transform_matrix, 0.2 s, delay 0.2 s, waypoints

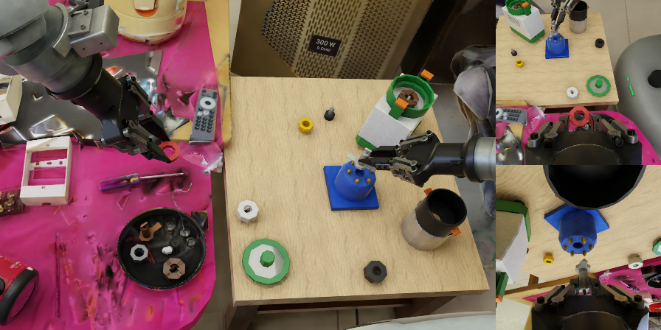R 458 -139 121, 42 63 -65, -84 54 -2, 13. L 401 197 239, -2 -54 -84, -100 3 0, 29. Camera 3 205 869, 50 -16 -85, -9 -99 14
right matrix: -0.341 -0.843 0.416 0.458 -0.558 0.537 0.632 -0.139 -0.756 -0.017 -0.654 0.121; gripper: 0.013
left matrix: -0.026 -1.000 -0.016 0.401 -0.840 0.030 -0.542 0.197 0.542 0.000 -0.840 0.239; gripper: 0.029

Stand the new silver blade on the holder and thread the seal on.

right matrix: -0.329 -0.851 0.408 0.462 -0.547 0.525 0.652 -0.144 -0.770 -0.008 -0.638 0.120; gripper: 0.000
left matrix: -0.027 -1.000 -0.016 0.401 -0.841 0.032 -0.540 0.197 0.540 -0.001 -0.842 0.240; gripper: 0.000
